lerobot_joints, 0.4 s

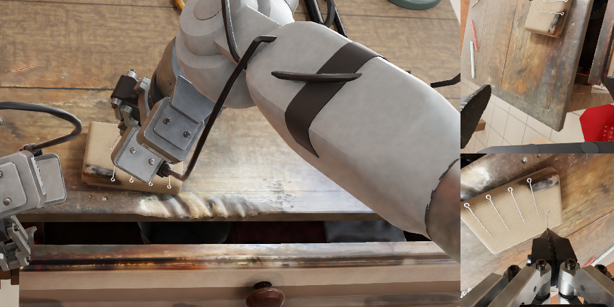R joints 51 87 -100 61 6 24 -33, 682 110 68, 41 35 -84, 1 92 39, 2. L joints -69 -41 110 -122 -88 37 -29, 563 188 95, 74 -3 -67, -59 -50 -64, 100. Camera -6 -7 831, 67 0 -74, 19 -97 17
{"right_j1.pos": 50.9, "right_j2.pos": 87.2, "right_j3.pos": -99.6, "right_j4.pos": 61.3, "right_j5.pos": 5.6, "right_j6.pos": 24.2, "right_j7.pos": -33.2, "right_grip.pos": 2, "left_j1.pos": -68.8, "left_j2.pos": -41.0, "left_j3.pos": 110.1, "left_j4.pos": -122.3, "left_j5.pos": -88.2, "left_j6.pos": 37.0, "left_j7.pos": -29.1, "left_grip.pos": 100}

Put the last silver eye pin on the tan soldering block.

{"right_j1.pos": 49.0, "right_j2.pos": 86.9, "right_j3.pos": -96.4, "right_j4.pos": 63.6, "right_j5.pos": -7.7, "right_j6.pos": 26.9, "right_j7.pos": -30.9, "right_grip.pos": 0, "left_j1.pos": -68.8, "left_j2.pos": -41.0, "left_j3.pos": 110.1, "left_j4.pos": -122.3, "left_j5.pos": -88.2, "left_j6.pos": 37.0, "left_j7.pos": -29.1, "left_grip.pos": 100}
